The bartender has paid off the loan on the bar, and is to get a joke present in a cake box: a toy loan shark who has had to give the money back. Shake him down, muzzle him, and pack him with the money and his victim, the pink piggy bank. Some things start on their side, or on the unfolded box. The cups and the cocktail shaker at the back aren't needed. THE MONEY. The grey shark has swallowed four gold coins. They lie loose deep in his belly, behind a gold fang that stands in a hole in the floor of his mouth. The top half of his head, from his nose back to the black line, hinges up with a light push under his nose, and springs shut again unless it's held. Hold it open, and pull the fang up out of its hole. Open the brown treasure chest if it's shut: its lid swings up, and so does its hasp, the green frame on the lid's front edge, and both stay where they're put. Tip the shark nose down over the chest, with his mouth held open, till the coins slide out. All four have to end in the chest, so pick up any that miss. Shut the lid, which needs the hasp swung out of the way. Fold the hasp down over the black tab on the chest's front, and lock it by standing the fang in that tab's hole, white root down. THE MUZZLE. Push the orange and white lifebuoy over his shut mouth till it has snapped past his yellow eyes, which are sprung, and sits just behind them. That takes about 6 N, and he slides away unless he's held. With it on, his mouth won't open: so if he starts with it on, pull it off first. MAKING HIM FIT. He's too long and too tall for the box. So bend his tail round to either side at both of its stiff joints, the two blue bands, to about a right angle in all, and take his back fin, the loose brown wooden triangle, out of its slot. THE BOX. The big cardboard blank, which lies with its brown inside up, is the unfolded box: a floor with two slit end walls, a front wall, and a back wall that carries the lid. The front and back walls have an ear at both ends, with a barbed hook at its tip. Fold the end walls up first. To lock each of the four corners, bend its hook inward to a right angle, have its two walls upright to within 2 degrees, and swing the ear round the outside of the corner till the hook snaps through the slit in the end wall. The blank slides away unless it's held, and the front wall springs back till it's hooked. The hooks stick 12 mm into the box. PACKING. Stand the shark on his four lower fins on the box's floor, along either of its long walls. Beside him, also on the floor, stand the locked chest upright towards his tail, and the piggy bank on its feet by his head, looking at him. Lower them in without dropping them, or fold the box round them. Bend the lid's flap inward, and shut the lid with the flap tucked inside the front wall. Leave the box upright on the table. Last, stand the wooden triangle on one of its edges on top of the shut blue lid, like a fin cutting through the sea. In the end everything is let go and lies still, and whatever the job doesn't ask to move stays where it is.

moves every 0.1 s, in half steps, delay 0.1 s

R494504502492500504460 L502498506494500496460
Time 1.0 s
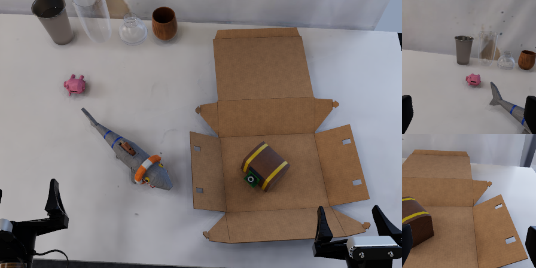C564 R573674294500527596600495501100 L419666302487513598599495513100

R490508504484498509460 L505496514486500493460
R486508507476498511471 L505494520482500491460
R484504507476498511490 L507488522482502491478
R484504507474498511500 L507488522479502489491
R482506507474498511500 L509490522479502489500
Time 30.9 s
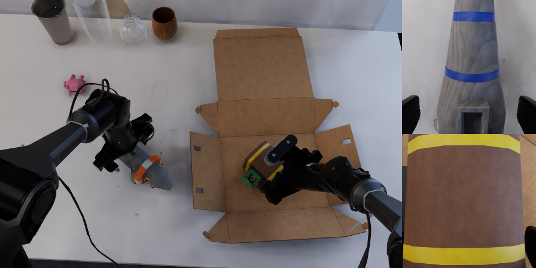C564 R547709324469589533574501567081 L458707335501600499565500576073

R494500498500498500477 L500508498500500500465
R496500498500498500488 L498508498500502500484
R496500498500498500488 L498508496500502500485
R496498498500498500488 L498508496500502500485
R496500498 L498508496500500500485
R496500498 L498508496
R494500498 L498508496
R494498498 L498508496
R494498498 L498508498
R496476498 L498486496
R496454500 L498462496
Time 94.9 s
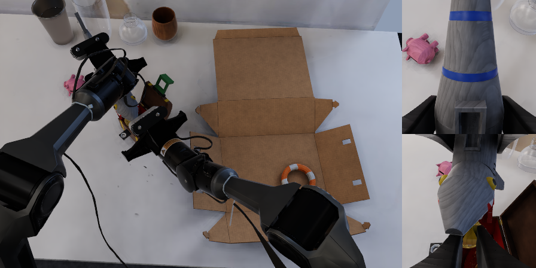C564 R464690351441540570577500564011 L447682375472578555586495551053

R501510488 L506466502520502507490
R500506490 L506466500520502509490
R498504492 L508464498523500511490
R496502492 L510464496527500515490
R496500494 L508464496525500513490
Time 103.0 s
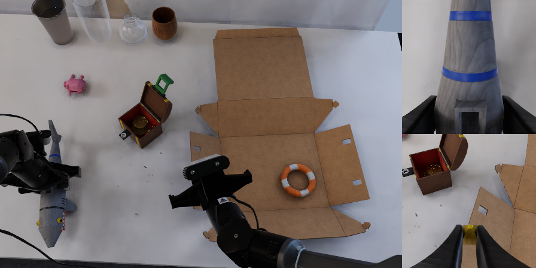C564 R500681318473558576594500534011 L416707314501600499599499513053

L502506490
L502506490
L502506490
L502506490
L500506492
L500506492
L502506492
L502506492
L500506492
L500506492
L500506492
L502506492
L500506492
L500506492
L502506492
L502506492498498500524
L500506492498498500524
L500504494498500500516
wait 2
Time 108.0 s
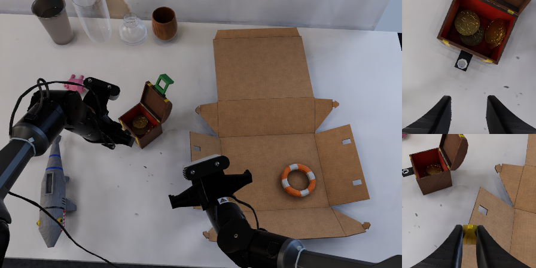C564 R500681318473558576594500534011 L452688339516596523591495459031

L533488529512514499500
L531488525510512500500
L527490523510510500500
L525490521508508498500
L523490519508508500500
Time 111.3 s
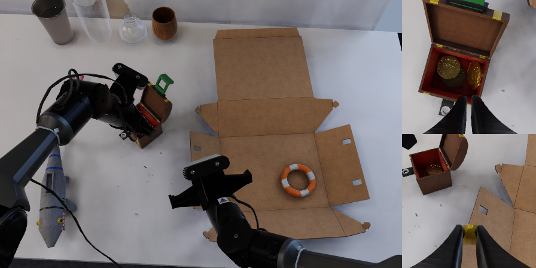C564 R500681318473558576594500534011 L465685349518593533584503446004

L560494547513496511500
L556494546513496511500
L558494543513496511500
L558496543513496511500
L552498538511496512500
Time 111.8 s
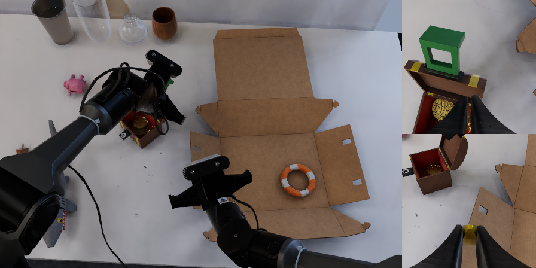C564 R500681318473558576594500534011 L479684359511590543583516446003

L540516534507496512500
L527534531504494510500
L509554524502494506500
L495564516500496504500
L474528493
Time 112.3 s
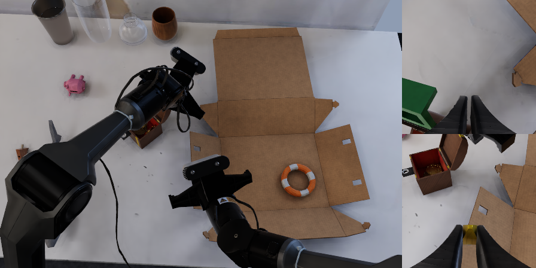C564 R500681318473558576594500534011 L487690366505588547582524448003

L455494470
L438486449
L423490439496494504500
L421506437496496502500
L423518439
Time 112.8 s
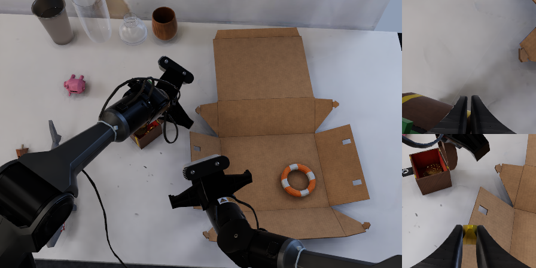C564 R500681318473558576594500534011 L480689359506587548582524448003

L429532443
L436540449
L448544460
L459546470
L475528485
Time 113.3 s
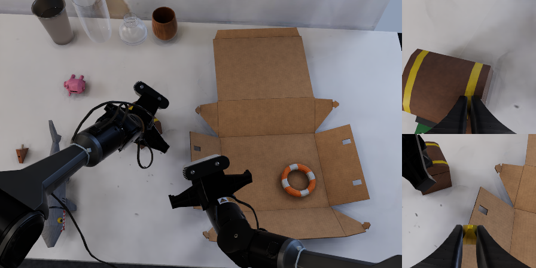C564 R500681318473558576594500534011 L468696349505588548581524447003

L479520489
L471506483482496497500
L461490476468496489500
L455478468459500482500
L460464466457500476500
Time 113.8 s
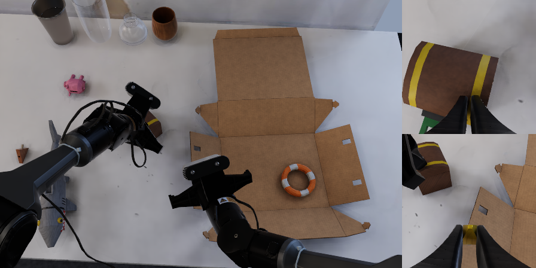C564 R500681318473558576594500534011 L463696346510592538583514446003

L453466478469508483500
L439474485478512491500
L439502485486514499500
L447522484492514500500
L465542484498512498500
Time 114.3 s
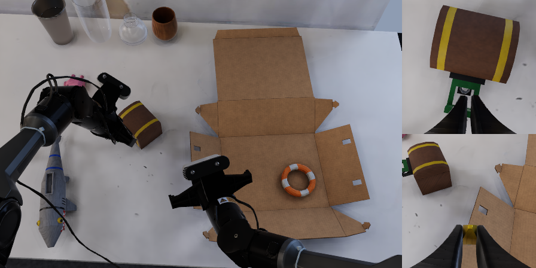C564 R500681318473558576594500534011 L452693345518595525580501440003

L475558481500510496500
L485566487507510488500
L492562490513508483500
L494546492513506485500
L500536498513504485500
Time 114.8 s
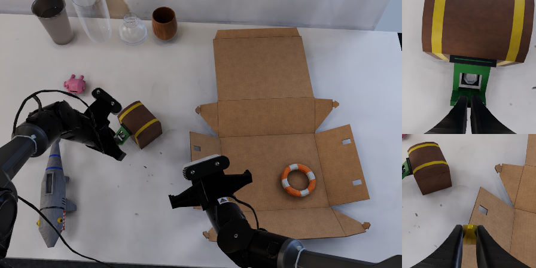C564 R500681318473558576594500534011 L449703343526592528574499433003

L504532502511504485500
L506532502509504488500
L504526498506502490500
L504520498502500492500
L506518500500500494500
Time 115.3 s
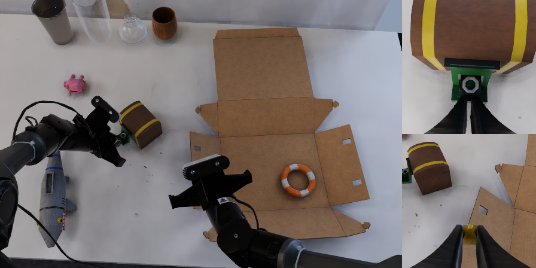C564 R500681318473558576594500534011 L450708344535587535571500430003

L508518500
L510518500500500494500
L508516502
L508512498
L506506496
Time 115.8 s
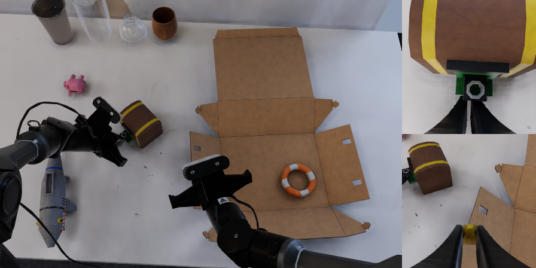C564 R500681318473558576594500534011 L451710346536586537571501429003

L504506494
L504508492
L504506492
L504506492
L504506492
L504506492
L504506492
L504506492
L504506492
L504506492
L504506494
L504506494
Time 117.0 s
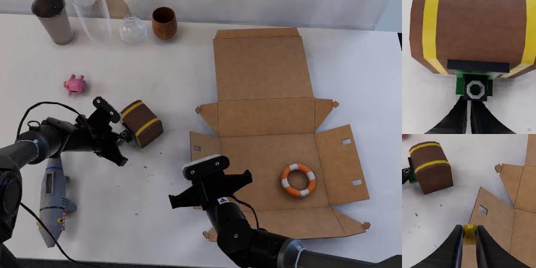C564 R500681318473558576594500534011 L451710346536585537571500430003

L504506492
L504506492
L504506492
L504506492
L502506492
L502506494
L502506494
L502506494
L502504494
L502504494
L502506494
R483502513498494508490 L486498493498494504540
R463502526499490516490 L470492489498488510540
R449502534497488524490 L457486488499484514540
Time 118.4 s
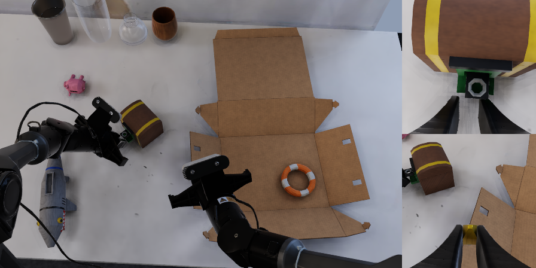C564 R500681318471558576594502535011 L450711346535586537573500432027

R442502539495486526490 L450476494501482518540
R440500539493484524490 L451468514507480518540
R438502539493484522490 L451464530513478517524
R438502537491484518490 L454460542517478515508
R437504535489484517490 L458454550521478513500
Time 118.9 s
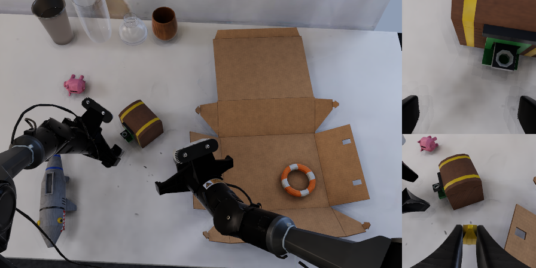C564 R488682325454555569588519544011 L442709345521589540580507441089

R440504537487484515490 L460454554523478511500
R442504537487486513490 L460454554524480509500
R444504537486488509490 L460456556524480507500
R446504538488488505490 L458456556524480507500
R438506543490488498490 L453460562526476503500
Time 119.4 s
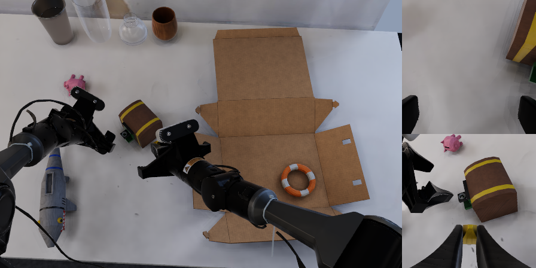C564 R476684331442557558581532550011 L435704353509586551587518454089

R432506549490490496490 L447466566526474501500
R432506549492490494490 L445472566526474499500
R440506545496496492490 L449478564524474499500
R465506532498500492490 L466482546518482499500
R485504519 L479484529512490501500
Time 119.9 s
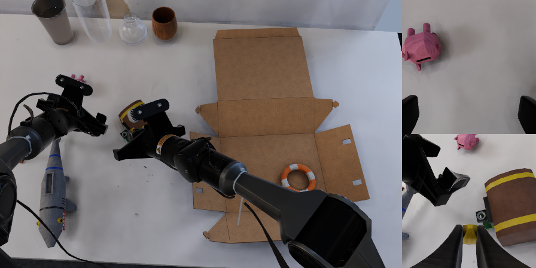C564 R462685340440562550578533553011 L427702363499579562593524471089

R494500508 L487484517508496502500
R494498504 L489484513506498502500
R494496504 L491482512506498502500
R494496504 L491482512506498502500
R494496506 L491484512506498502500
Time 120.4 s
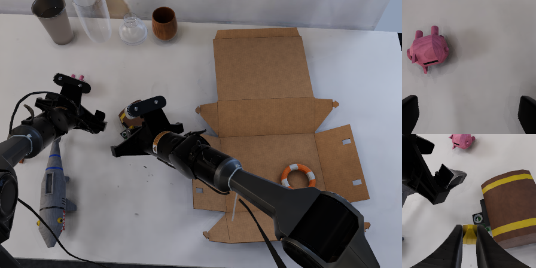C564 R462686341442564550579532552011 L426702365498578563593524474089

R494496506 L491484512506498502500
R494496506 L491482512506498502500
R494496504 L491482512506498502500
R494496504 L491484512506498502500
R494496504 L491482512506498502500
R494496504 L491482512506498502500
R494496504 L491484512506498502500
R494496506 L491484512506498502500
R494496506 L491482512506498502500
R494496504 L491482512506498502500
R494496504 L491484512506498502500
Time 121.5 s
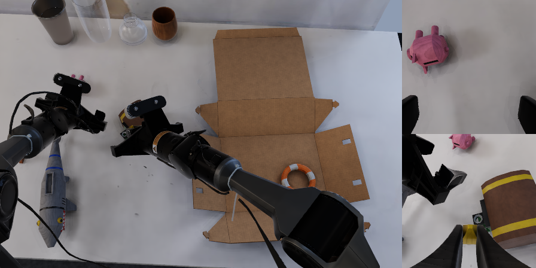C564 R462686341442564550579532552011 L426702365498578563594524474089

R494496504 L491484512506498502500
R496496504 L491482512506498502500
R496496504 L491482512506498502500
R494496504 L491484512506498502500
R494496504 L491484512506498502500
R496496504 L491482512506498502500
R496496504 L491482512506498502500
R494496504 L491484512506498502500
R477498517506504498490 L479486527508494500500
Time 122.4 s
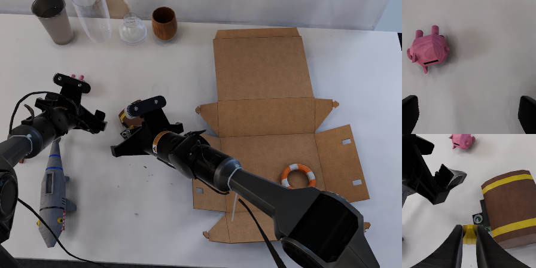C564 R462686341442564550579532552011 L426702365498578563594524474089

R461500528510508494490 L466488540510490496500
R465506526512514489490 L456492550510486492500
R479512519511516485490 L456492550508486490500
R493510512509512488490 L468492535506492494500
R497510512508512490490 L475494529508494492500
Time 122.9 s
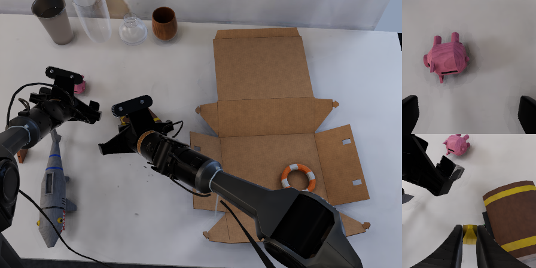C564 R457688344449565557584523549011 L421703371496577564596521482089

R496508510508510490490 L477494527508496490500
R497508512508510492490 L477494527509496488500
R496506510508508492490 L479492525512498489500
R496508510514512491490 L487490521511500485500
R498510508520516491490 L493486516511500483500
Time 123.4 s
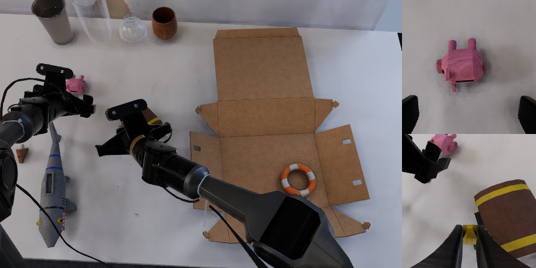C564 R457691345458565563589514544011 L417704375498576565598515486089

R498508508516514493490 L499484512509500486500
R498508508518516493490 L500484510507502484500
R500508508522518491490 L502486508507502482500
R502504510518516493490 L500488506507500484500
R502500510512510495490 L500488506506500490500
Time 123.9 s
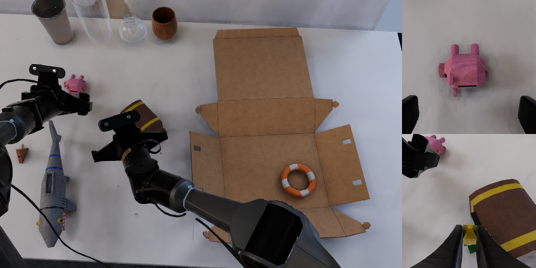C564 R456694345469560574593504536011 L416704376505573568599506487089

R500494508506504498490 L500488506506500494500
R500492508 L500488506504500496500
R500494508 L498488506504500496500
R500494508 L498488506504500496500
R500496508 L498488506504500496500
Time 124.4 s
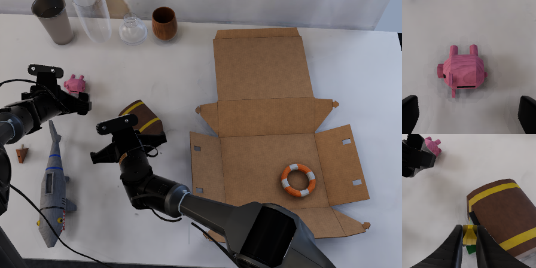C564 R456694345471558576594502535011 L416704376507573568599504487089

R500496506 L498488506
R500496506 L498488506
R500496506 L500490504
R500496506 L500490504
R500496506 L500492504
R500498506 L500492504
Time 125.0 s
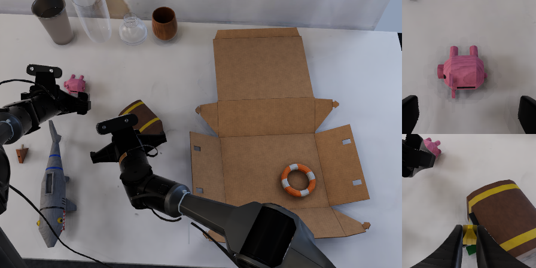C564 R456693345471558576594502534011 L416704376508573568599502487089

R500500504 L500492504
L500492504
L498492504
L500492504
L500494502
L500494502
L500494502
L500494502
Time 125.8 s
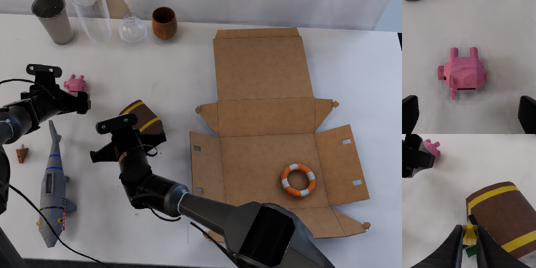C564 R456693346471557577594501534011 L416703376508572569599502487089

L500494502
L500494502
L500494502
L500496502
L500496502
R496500504 L500496502
R488500509500500498490 L500496500
R484502511 L500496500
R490504506
R498504502
R502504500
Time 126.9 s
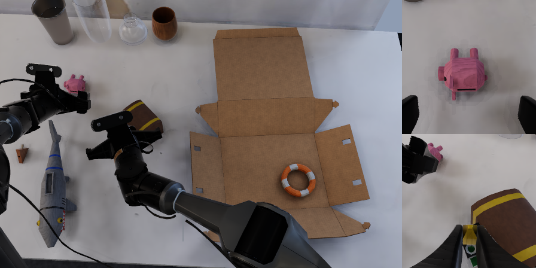C564 R454693347472557577594500534011 L416703377508572569599502487089

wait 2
R504506498
R506508496500502498490
R506512494
R508514494
R506514492
R502510492
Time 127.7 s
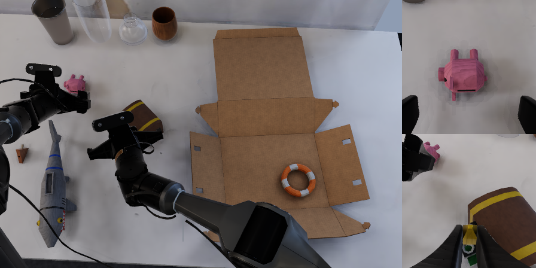C564 R455694347473557578594500533011 L416703377508572569599502487089

R500506492
R500504492
R500506492
R500506494
R498504494
R498504492
